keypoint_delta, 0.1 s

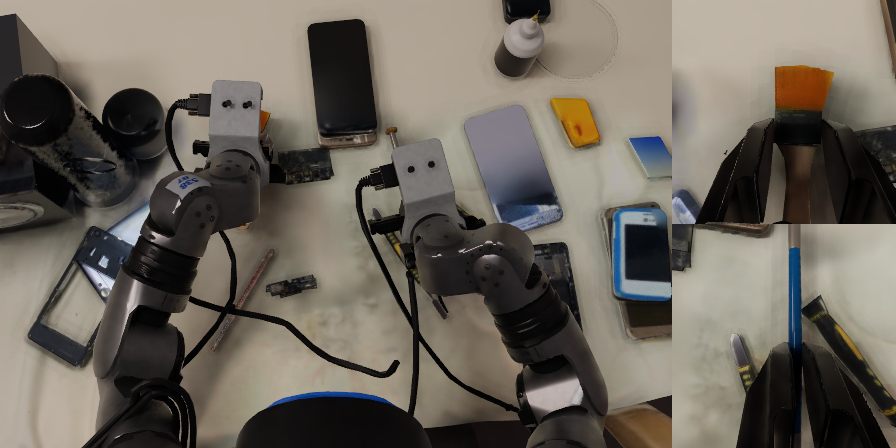R 84 914 200, -12 85 51, 97 -1 24, 6. L -97 918 273, 3 83 56, 100 0 -5, 26. Camera 958, 0 98 19, 100 0 0

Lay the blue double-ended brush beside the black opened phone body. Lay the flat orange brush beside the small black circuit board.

R508501493502500500490500498 L504500486498500498512500501
